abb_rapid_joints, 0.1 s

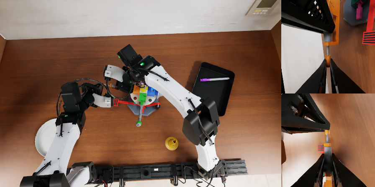R joints 38 122 111 -55 -24 -35, 359 114 167, 5 55 -83, 98 -19 -7, 19. L joints 3 72 37 2 24 98, 365 190 167, 76 -40 -51, -52 11 -85, 10. Camera 30 31 903, 37 -2 -93, -5 -100 0
T_ROB_R: MoveAbsJ [37.5,122.3,110.9,-54.7,-23.7,-34.7], vmax, fine, tool0;
T_ROB_R: g_MoveTo 18.9;
T_ROB_L: MoveAbsJ [2.5,72.3,36.5,2.0,24.1,98.1], vmax, fine, tool0;
T_ROB_L: g_MoveTo 10.0;

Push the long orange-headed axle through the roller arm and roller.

T_ROB_R: g_MoveTo 0.0;
T_ROB_L: MoveAbsJ [1.2,71.9,36.1,2.4,23.0,96.9], vmax, fine, tool0;
T_ROB_L: g_MoveTo 0.0;
